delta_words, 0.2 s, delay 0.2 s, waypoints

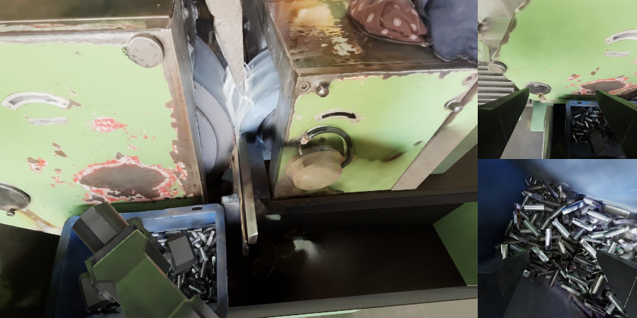R -187 549 138, -26 94 22, 88 13 46, 85. L -363 229 146, -5 63 78, 100 -1 7, 86. Camera 640, 0 80 61, 100 0 0

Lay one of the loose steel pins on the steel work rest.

R left 1 down 2 near 2 ccw 1 L up 1 tipaway 0
